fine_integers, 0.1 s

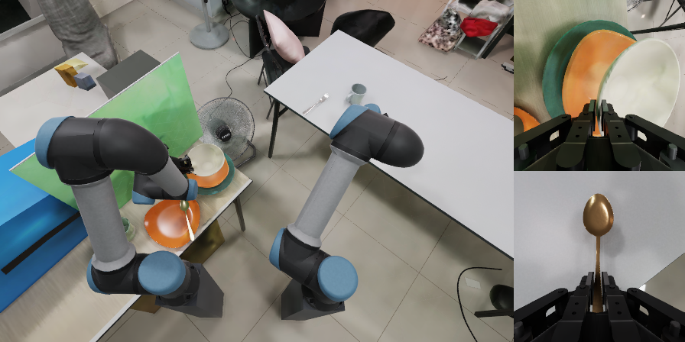R 668 -571 78, 10 -41 -90, -97 -24 0, 9. L 464 284 130, 33 -40 -85, 55 -65 52, 6. Camera -143 -17 1229, 49 1 -87, 3 -100 1
66850,-57134,7754,22254,-17447,5019,939,46379,28392,12967,24488,9037,2455,627

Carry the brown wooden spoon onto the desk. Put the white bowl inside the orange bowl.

66841,-57114,7735,22253,-17447,5018,1,46482,28592,10948,24482,8996,2499,0
